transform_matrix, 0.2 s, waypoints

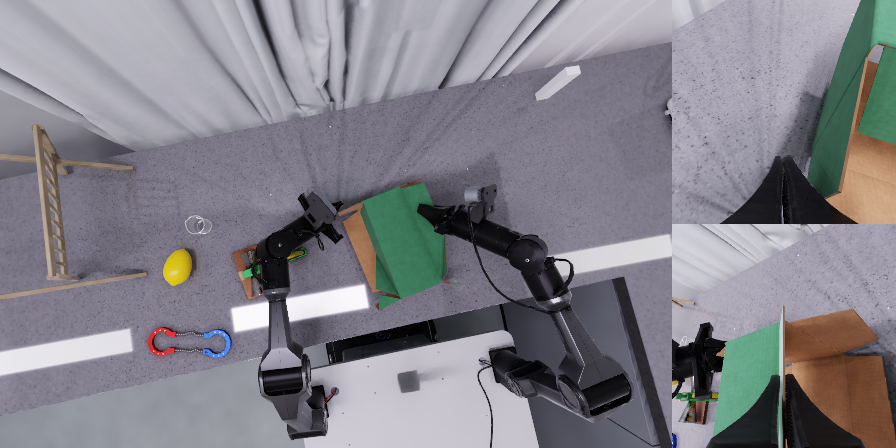R 477 -84 168, 57 64 -52, 14 -70 -70, 3. L 536 102 77, 37 -71 -60, -88 -48 3, 0. Camera 430 129 867, 8 -1 -100, -20 -98 0
right matrix: 0.813 0.141 0.565 0.477 -0.322 -0.700 0.637 -0.084 0.486 -0.700 -0.524 0.168; gripper: 0.003
left matrix: 0.314 -0.876 0.366 0.536 -0.518 -0.481 -0.707 0.102 0.796 0.033 -0.605 0.077; gripper: 0.000

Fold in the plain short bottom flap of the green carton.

right matrix: 0.822 0.138 0.552 0.477 -0.304 -0.714 0.631 -0.085 0.481 -0.687 -0.545 0.157; gripper: 0.000
left matrix: 0.292 -0.873 0.391 0.507 -0.504 -0.488 -0.713 0.092 0.813 0.012 -0.582 0.082
